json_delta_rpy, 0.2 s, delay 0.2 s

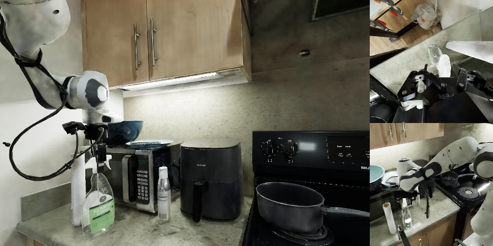R 491 256 230, 5 6 -100, 50 86 8, 80. Camera 6 -292 391, 93 38 0, 38 -92 -3

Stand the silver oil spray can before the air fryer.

{"arm": {"position": {"x": 2.9, "y": -7.5, "z": 26.4}, "rotation": {"roll": -0.3, "pitch": -0.7, "yaw": 1.8}, "grip": 0.90}}
